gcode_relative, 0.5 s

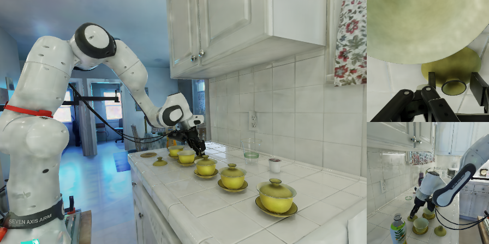R 651 148 25, 40 1 -92, -4 100 -1, 46. Camera 149 -623 280, 47 88 -9, 88 -47 -5

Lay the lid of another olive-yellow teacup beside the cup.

G91 G1 X-0.2 Y0.0 Z16.7 A-0.2 B0.4 C0.0 S45.6
